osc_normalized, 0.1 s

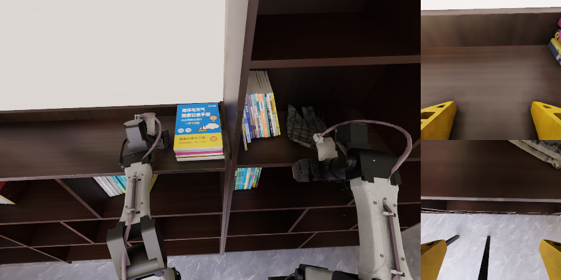R 278 -257 31, 49 1 -87, 3 -100 0, 94. L 496 287 12, 90 -2 -45, -2 -100 0, 75. Camera -69 74 597, 66 -1 -75, -4 -100 -3

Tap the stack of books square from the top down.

[0.000, 0.000, 0.000, 0.000, 0.000, 0.000, -1.00, 0.040, -0.017, -0.024, 0.000, 0.000, 0.000, -0.60]
